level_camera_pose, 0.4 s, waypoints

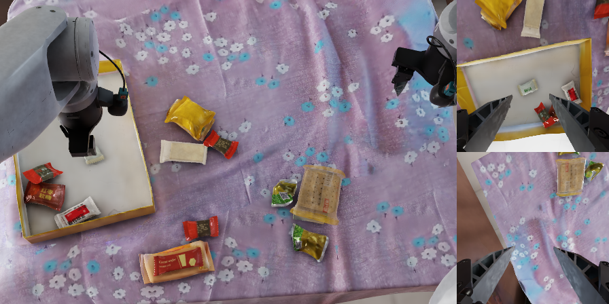R 315 668 370, 0 100 0, -95 0 32, 66. L -244 724 326, -12 99 0, 10 1 -100, 63. Camera 825, 0 93 38, 100 0 0
R579667343500600500405500532066 L439681331488599500510501400063

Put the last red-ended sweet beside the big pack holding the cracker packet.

R579667343500600500405500532065 L420681323486599491551499414063
